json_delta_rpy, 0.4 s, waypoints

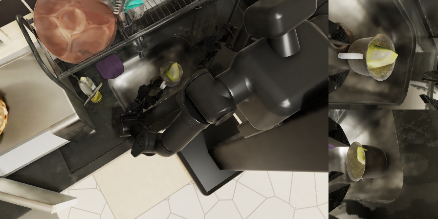R 311 -1 79, 13 63 -76, -98 20 0, 68. L 300 235 -10, 31 -78 -55, -93 -37 0, 46. Camera -89 431 1216, 21 -13 -97, -52 -85 0

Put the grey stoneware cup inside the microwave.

{"right": {"position": {"x": 0.2, "y": -0.1, "z": -0.1}}, "left": {"position": {"x": 16.2, "y": -40.6, "z": -32.9}, "rotation": {"roll": 0.1, "pitch": -0.5, "yaw": -0.1}, "grip": 0.40}}
